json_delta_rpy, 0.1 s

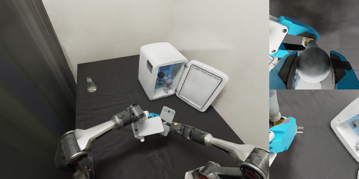R 328 -60 80, 63 52 -58, 77 -43 46, 40. L 292 -23 156, 36 -28 -89, -1 95 -30, 57. Camera -130 76 869, 68 -3 -73, -2 -100 3

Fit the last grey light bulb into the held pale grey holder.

{"right": {"position": {"x": -0.1, "y": -0.3, "z": -1.1}, "rotation": {"roll": -0.2, "pitch": 0.5, "yaw": -0.6}, "grip": 0.00}, "left": {"position": {"x": 1.3, "y": -1.7, "z": -3.3}, "rotation": {"roll": -0.1, "pitch": -0.1, "yaw": 0.0}, "grip": 0.35}}
